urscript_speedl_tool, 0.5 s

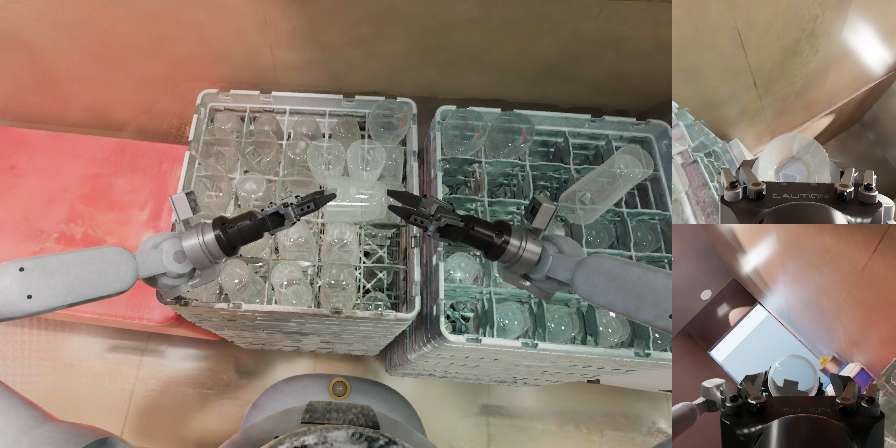R 86 621 283, -93 -22 29, 4 72 69, 75. L -6 617 292, 93 -22 31, -2 -85 -53, 74. Camera 1590, 0 93 36, 100 0 0

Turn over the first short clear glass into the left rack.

speedl(in_tool([-0.010, 0.000, 0.027, 0.01, 0.01, 0.01]), a=5) # right
rq_move(197) # right
speedl(in_tool([-0.002, 0.000, 0.000, 0.00, 0.00, 0.00]), a=5) # left
rq_move(170) # left
